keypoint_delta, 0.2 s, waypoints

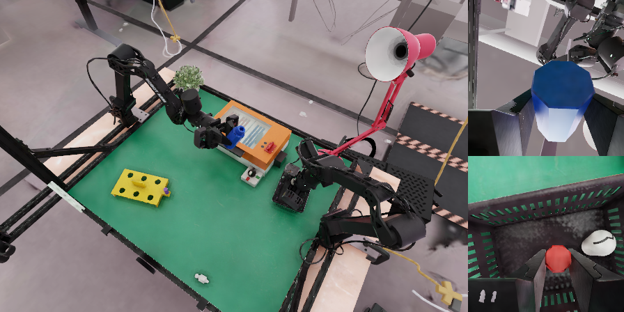R 215 876 437, -25 95 17, 57 0 82, 19. L -1 667 506, 72 -14 -68, 68 31 66, 38. Camera 914, 0 83 55, 100 0 0

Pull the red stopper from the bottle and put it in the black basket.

R501502500492500488507500509 L500500500474488475526512525
